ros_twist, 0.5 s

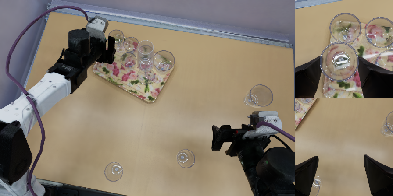R 324 -240 208, 84 17 -52, 20 -98 -1, 83. L 573 206 93, 84 -16 -52, -19 -98 0, 62. Camera 234 -11 757, 24 4 -97, 16 -99 0

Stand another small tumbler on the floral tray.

right_twist: {linear: {x: 0.000, y: 0.000, z: 0.000}, angular: {x: 0.00, y: 0.00, z: 0.00}}
right_gripper: {position: 0.083}
left_twist: {linear: {x: -0.001, y: 0.000, z: 0.000}, angular: {x: 0.00, y: 0.00, z: 0.00}}
left_gripper: {position: 0.045}
